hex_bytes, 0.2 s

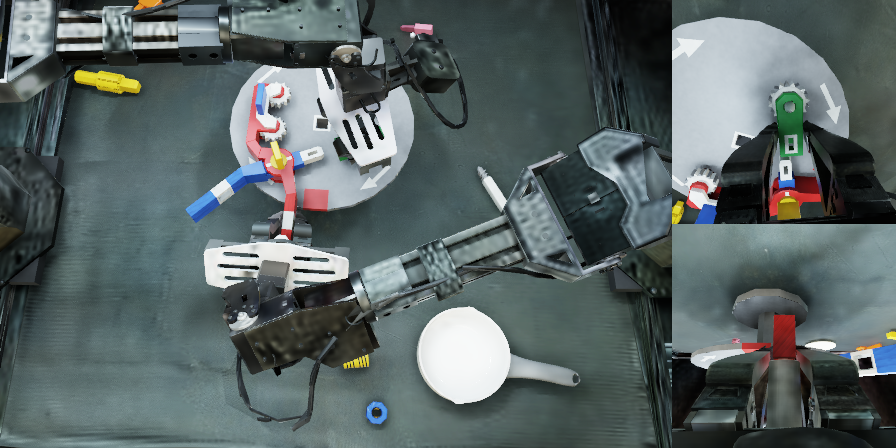R -58 653 231, 6 69 72, -100 1 8, 12. L 16 644 324, 8 100 2, 33 -1 -94, 21. Camera 776, 0 95 33, 100 0 0

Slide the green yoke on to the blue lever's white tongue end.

800800800800800800FFF800800800800800800B79
